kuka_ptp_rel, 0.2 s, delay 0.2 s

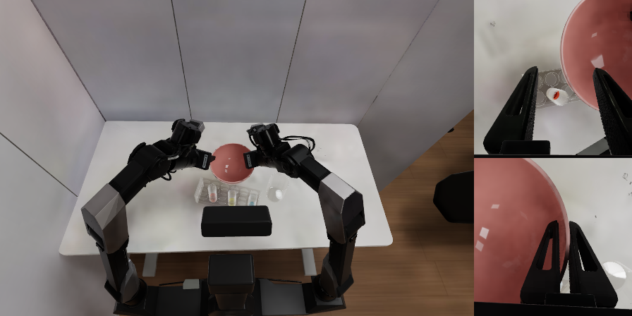R joints 37 109 -102 40 -3 15, 371 -69 216, 55 38 -75, 40 -90 -17, 7. L joints -39 106 -115 54 4 -16, 340 78 267, 54 -40 -74, -42 -89 17, 50. Camera -111 6 965, 53 -3 -84, -2 -100 3

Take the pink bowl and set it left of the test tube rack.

R: PTP_REL {A1 -0.01, A2 0.02, A3 0.12, A4 -0.15, A5 0.01, A6 -0.01}
R: GRIP(0.0)
L: PTP_REL {A1 -0.06, A2 0.15, A3 -0.53, A4 0.47, A5 -0.08, A6 0.04}
L: GRIP(48.7)
